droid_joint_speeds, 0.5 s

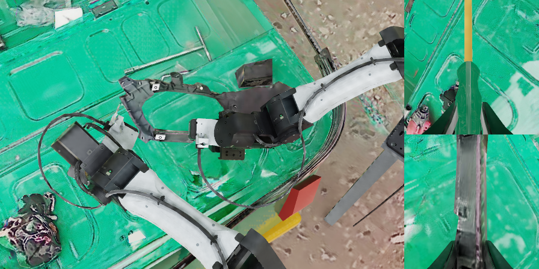R joints 56 119 84 -20 26 1, 351 73 81, 65 19 -73, 59 -73 34, 24. L joints 2 102 93 -51 6 73, 448 303 195, 51 -10 -86, -83 -31 -46, 20. Camera 68 428 1118, 26 -31 -91, -77 -64 0

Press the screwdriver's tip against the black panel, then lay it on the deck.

[-0.25, 0.12, 0.18, 0.02, -0.92, -0.61, 1.00, 0.27, 0.94, 0.59, 0.19, 0.76, 0.43, 1.00]
